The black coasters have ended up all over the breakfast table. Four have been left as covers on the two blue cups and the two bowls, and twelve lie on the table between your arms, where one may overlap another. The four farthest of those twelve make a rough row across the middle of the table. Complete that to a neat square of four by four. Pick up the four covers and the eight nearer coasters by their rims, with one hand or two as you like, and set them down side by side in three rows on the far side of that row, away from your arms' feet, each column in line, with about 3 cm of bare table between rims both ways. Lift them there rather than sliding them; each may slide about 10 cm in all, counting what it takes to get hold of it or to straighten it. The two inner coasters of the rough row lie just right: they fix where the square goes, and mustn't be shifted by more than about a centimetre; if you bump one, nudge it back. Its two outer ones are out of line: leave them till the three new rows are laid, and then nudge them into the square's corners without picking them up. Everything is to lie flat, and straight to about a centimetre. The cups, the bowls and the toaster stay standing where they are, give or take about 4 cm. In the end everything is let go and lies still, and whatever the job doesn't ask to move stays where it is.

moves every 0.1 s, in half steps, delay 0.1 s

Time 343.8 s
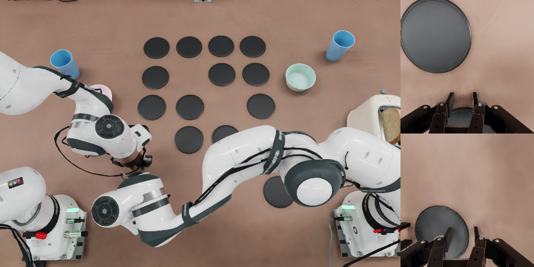C569 R440758286499598519501519402042e555660295 L436759318500600496600500500036e370599315

R504504504 L509504492
R504504504 L509504492
R504504504 L509504492
R504504504 L509504492
R503504503 L506504492
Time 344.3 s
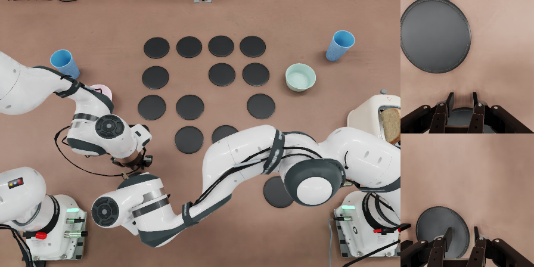C569 R440758287500598520498520402042e555660295 L436759318500600496600500500036e370599315

R500504503 L506504492
R500500500 L500500500500500500500
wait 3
R501502504
R505504509 L500502500
R505504514
R505504517 L500504500
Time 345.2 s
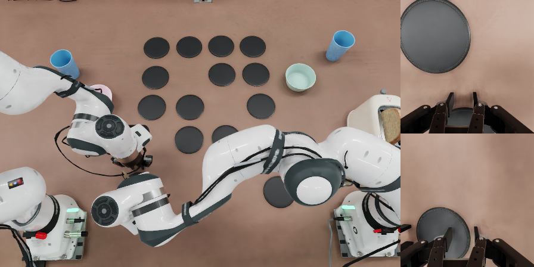C569 R440758287500598520498520402042e555661295 L436759318500600496600500500036e370599315

R505506520 L500504500
R505506520 L500506500
R504506518 L500506500
R504506518 L500506500
R500500500500500500500 L500500500
